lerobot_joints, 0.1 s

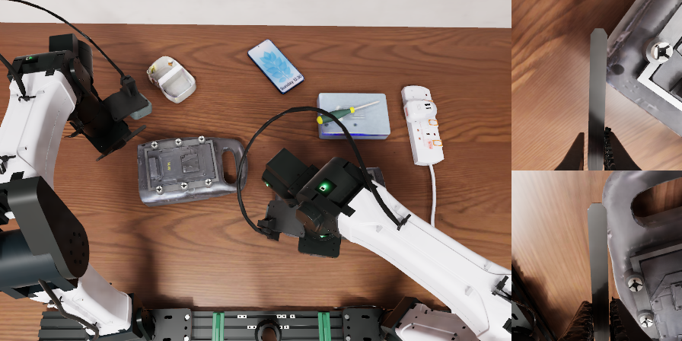R joints 46 87 66 -76 3 -36, 169 -92 135, -4 -13 -99, 99 -16 -2, 9. L joints 9 109 89 -69 4 56, 357 304 126, 2 -5 -100, -72 -70 2, 9. Camera 64 34 792, 33 -1 -94, 0 -100 1
{"right_j1.pos": 46.2, "right_j2.pos": 86.8, "right_j3.pos": 65.9, "right_j4.pos": -75.5, "right_j5.pos": 3.3, "right_j6.pos": -35.5, "right_grip.pos": 10, "left_j1.pos": 8.8, "left_j2.pos": 108.9, "left_j3.pos": 89.1, "left_j4.pos": -69.3, "left_j5.pos": 3.7, "left_j6.pos": 55.8, "left_grip.pos": 10}

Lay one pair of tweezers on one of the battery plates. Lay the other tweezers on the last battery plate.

{"right_j1.pos": 37.8, "right_j2.pos": 88.4, "right_j3.pos": 70.1, "right_j4.pos": -76.8, "right_j5.pos": 7.6, "right_j6.pos": -55.6, "right_grip.pos": 2, "left_j1.pos": 4.7, "left_j2.pos": 105.4, "left_j3.pos": 87.9, "left_j4.pos": -70.9, "left_j5.pos": 1.8, "left_j6.pos": 61.4, "left_grip.pos": 3}
